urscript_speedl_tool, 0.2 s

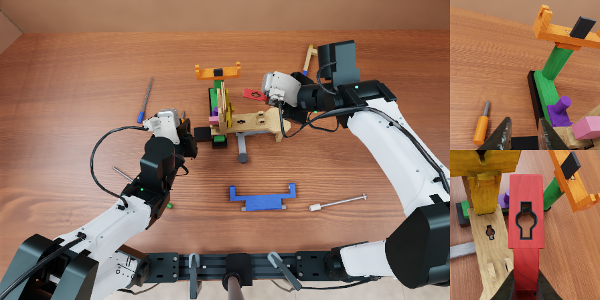R 112 601 323, -62 71 33, 21 -26 94, 13. L -107 656 287, 19 38 91, 96 -27 -9, 21. Camera 787, 0 95 31, 100 0 0

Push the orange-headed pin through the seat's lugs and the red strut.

speedl(in_tool([-0.008, -0.026, 0.059, 0.01, -0.04, -0.01]), a=5) # right
rq_move(254) # right
speedl(in_tool([-0.074, -0.064, 0.047, 0.17, -0.11, 0.31]), a=5) # left
rq_move(195) # left
